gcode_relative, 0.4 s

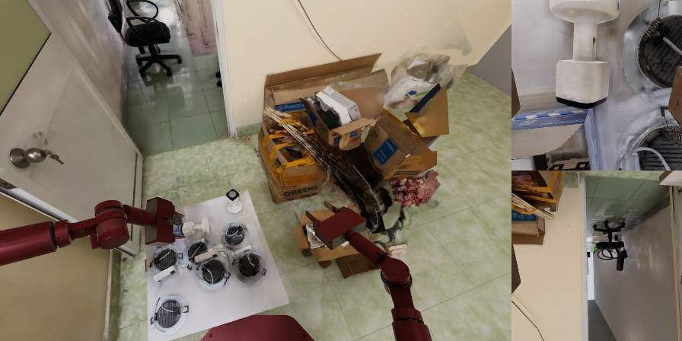R 586 -218 184, 78 43 -46, -46 89 4, 74. L 546 282 131, 19 -31 -93, -97 -19 -13, 70. Base. Camera 275 1 874, 57 0 -82, 0 -100 0

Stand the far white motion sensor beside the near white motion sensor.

T2 G91 G1 X-7.2 Y38.4 Z0.0 A-0.1 B0.0 C2.7 S70.1
M100 (base) -5.6 -16.5 -2.2
